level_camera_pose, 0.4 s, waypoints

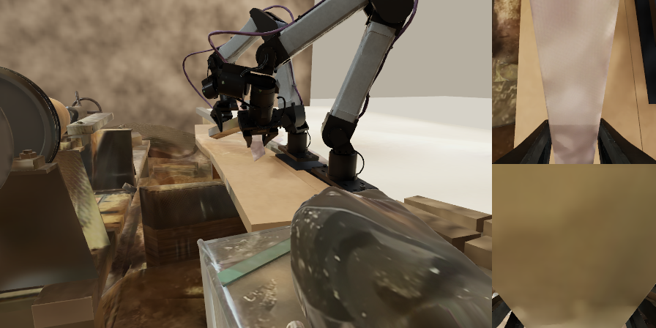R -50 156 1093, 13 91 -39, 93 2 36, 74. L 26 158 826, -7 82 57, 98 -4 19, 37. Camera 263, 0 25 97, 100 1 0
R487539523513591461593502536074 L507540457493582557598496519037

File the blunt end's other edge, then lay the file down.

R487539523513591460593502536034 L508543453493583555597493522034
